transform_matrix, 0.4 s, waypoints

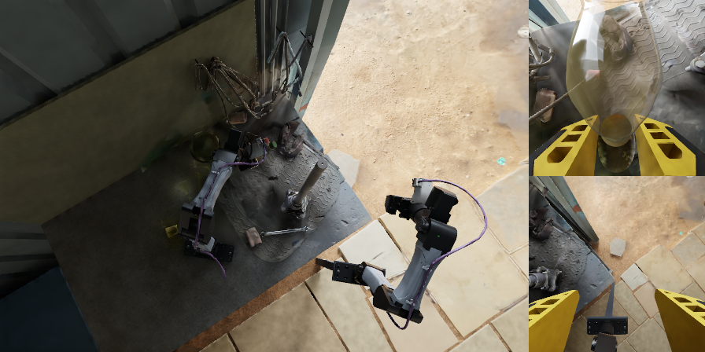R 268 -351 312, 47 -1 -88, 2 -100 2, 93. L 393 189 125, 31 -39 -87, -86 -51 -8, 39. Camera 60 90 1340, 21 3 -98, 16 -99 0
right matrix: 0.882 0.020 0.470 0.268 0.026 -1.000 -0.007 -0.351 0.470 0.018 -0.883 0.312; gripper: 0.093
left matrix: 0.413 -0.855 0.314 0.393 -0.767 -0.512 -0.386 0.189 0.491 -0.082 -0.868 0.125; gripper: 0.039

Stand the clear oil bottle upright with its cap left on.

right matrix: 0.882 0.020 0.470 0.268 0.026 -1.000 -0.006 -0.350 0.470 0.018 -0.882 0.312
left matrix: 0.273 -0.799 0.536 0.407 -0.456 -0.598 -0.659 0.183 0.847 -0.064 -0.528 0.157; gripper: 0.000
